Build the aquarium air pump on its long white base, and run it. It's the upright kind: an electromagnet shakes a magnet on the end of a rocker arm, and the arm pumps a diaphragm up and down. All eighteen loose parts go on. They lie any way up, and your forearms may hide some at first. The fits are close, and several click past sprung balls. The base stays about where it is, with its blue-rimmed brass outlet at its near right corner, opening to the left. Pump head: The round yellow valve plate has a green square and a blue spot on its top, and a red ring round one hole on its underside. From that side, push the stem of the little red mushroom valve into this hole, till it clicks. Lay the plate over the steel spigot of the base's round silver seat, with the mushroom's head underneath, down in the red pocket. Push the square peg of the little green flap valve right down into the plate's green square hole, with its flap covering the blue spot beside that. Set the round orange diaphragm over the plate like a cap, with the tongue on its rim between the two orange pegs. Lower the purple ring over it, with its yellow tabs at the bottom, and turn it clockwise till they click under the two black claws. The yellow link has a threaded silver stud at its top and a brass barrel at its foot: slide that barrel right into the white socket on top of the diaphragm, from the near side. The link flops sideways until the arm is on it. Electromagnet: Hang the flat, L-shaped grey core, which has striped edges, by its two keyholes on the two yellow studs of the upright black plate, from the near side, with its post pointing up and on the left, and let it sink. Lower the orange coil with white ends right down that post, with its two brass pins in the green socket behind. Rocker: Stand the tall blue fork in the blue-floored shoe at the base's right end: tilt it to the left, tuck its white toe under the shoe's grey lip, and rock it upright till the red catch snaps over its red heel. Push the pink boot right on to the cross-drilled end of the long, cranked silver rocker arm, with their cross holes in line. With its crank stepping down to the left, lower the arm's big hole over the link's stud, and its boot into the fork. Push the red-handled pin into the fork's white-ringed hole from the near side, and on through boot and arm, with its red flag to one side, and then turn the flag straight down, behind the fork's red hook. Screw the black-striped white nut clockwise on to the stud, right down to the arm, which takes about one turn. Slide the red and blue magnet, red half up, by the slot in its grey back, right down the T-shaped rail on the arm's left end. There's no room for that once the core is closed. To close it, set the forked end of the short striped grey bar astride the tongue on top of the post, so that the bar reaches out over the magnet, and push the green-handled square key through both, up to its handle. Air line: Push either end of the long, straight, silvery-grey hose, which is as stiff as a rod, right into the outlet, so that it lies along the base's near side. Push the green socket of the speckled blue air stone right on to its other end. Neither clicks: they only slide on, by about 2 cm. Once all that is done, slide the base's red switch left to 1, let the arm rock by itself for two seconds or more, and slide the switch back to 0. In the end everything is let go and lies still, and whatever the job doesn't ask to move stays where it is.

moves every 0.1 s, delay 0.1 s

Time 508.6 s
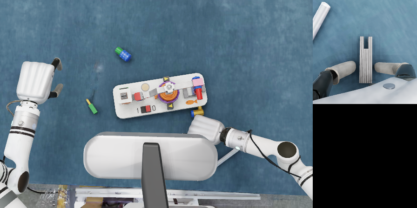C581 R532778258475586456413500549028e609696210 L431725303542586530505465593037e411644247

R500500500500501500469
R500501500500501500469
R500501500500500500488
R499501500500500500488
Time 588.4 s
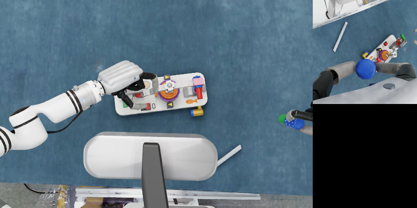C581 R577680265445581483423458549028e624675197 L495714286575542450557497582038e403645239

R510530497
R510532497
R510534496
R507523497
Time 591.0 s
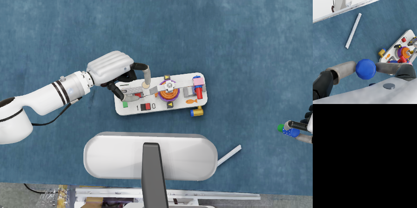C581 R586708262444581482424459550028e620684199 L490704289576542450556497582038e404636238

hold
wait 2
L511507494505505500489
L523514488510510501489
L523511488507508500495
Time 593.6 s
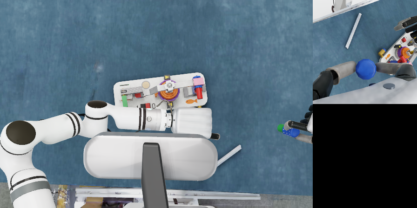C581 R586708262444581482424459550028e620684199 L533735260534585459593462500033e428671256

L512519482513513500500
L511519481513513501500
L509519481514514501500
L507519481514514501500
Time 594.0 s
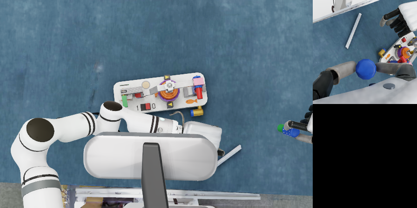C581 R586708262444581481424459550028e620684199 L537743253527592471590465475032e435674258

L505519481513513501500
L504519481513513501500
L502519481513514501500
L501519482514514501500
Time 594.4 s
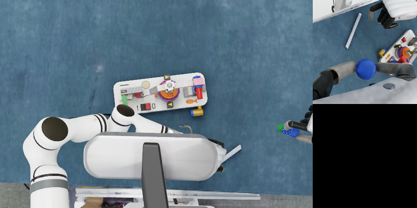C581 R586708262444581481424459550028e620684199 L539751245523596485584473452032e442676258

L500519482514513500500
L499520481513513501500
L498518481512512501500
L498515484510510501500
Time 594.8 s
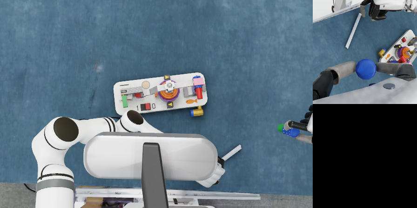C581 R586708262444581481424459550028e620684199 L538758238521598500573485433032e446677259

L498512487508508501500
L500507492505505500500
L500505493504504500500
L499506494504504500500
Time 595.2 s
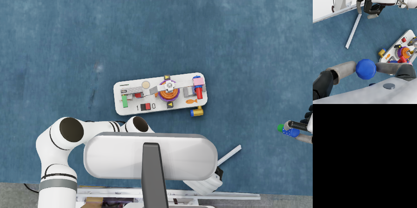C581 R586708262444581481424459550028e620684199 L538762234521597508566492425032e449678259

L499506493504505501500
L499506494504504501500
L499505494504504500500
L499506493504504500500
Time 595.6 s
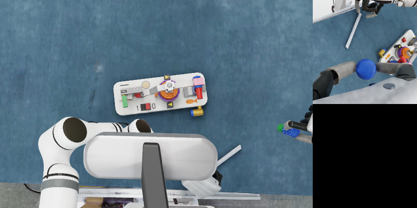C581 R586708262444581481424459550028e620684199 L537765232521597513561497421032e450678259

L500505494503503500500
L500502496
hold
hold
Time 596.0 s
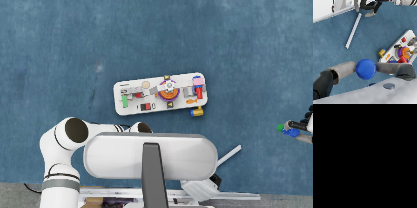C581 R586708262444581481424459550028e620684199 L537766231522596515559499419032e451678259

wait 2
L504506504
L508510509
L510512511
L511511510
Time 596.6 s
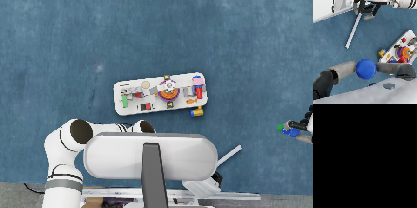C581 R586708262444581481424459550028e620684199 L539769233522596516559500419032e453680258

L508506506
L504507503
L503509501
L502510501
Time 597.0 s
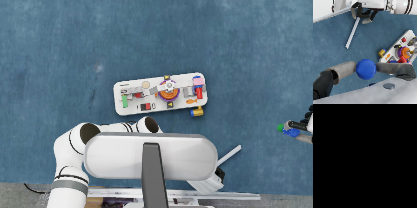C581 R586708262444581481424459550028e620684199 L541773235522596515559500419032e457683256

L501508500
L501507501
L501507501
L501507500
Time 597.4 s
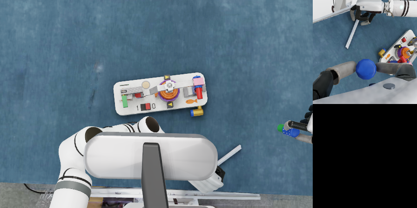C581 R586708262444581481424459550028e620684199 L542776236522596515559500419032e459686254

L501507499
L500504500
hold
hold
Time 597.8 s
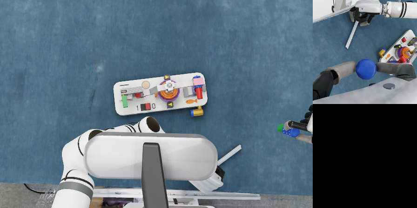C581 R586708262444581481424459550028e620684199 L542778236522596515559500419032e461688253

hold
L500501500500500500489
L500503499500500500489
L500502499
hold
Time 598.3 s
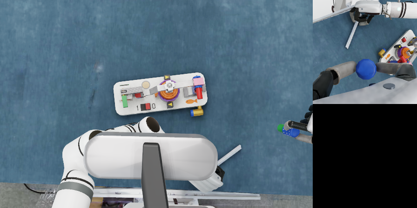C581 R586708262444581481424459550028e620684199 L542778236522596515559500419021e461688253

hold
hold
L500501500500500500481
L500501500500500500481
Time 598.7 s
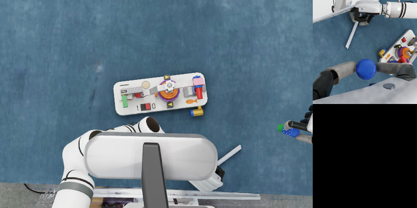C581 R586708262444581481424459550028e620684199 L542779236522596515559500419012e461688253

L500500500500500500492
L500500500500500500492
L500500500500500500492
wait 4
L499483500
L499467500
L487469505500493500492
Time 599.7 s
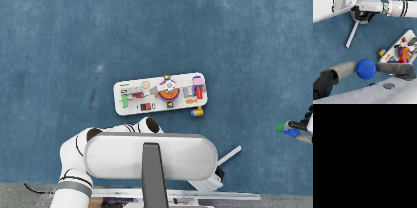C581 R586708262444581481424459550028e620684199 L541773235521597515558500419012e456685255

L475479508501487500492
L465490509500483500492
L464494508500483500492
L474498506500488501492
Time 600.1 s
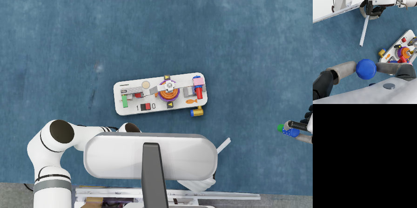C581 R586708262444581481424459550028e620684199 L532767238519596519572500430012e441680256

L475499505499488500492
L469500507500485500492
L475501506500487500492
L475501505500487500492
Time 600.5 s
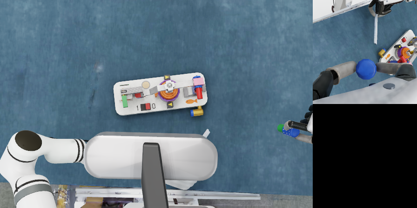C581 R586708262444581481424459550028e620684199 L520767241515596522583500444012e424681249

L470500507500485500492
L475501507499488501492
L476501507500488500492
L470500508501485499492
